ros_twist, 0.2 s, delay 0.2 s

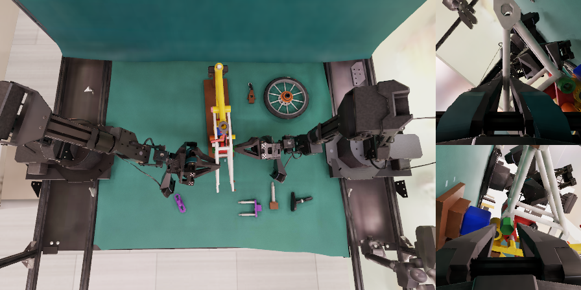R -2 -49 94, -7 100 2, -35 -4 93, 27. L -64 19 149, -12 -98 -18, 70 4 -71, 7. Camera -150 25 793, 22 -2 -97, 0 -100 2

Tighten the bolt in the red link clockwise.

right_twist: {linear: {x: 0.002, y: 0.001, z: -0.002}, angular: {x: 0.00, y: 0.00, z: -0.02}}
right_gripper: {position: 0.024}
left_twist: {linear: {x: 0.000, y: 0.000, z: 0.000}, angular: {x: 0.00, y: 0.00, z: 0.00}}
left_gripper: {position: 0.000}
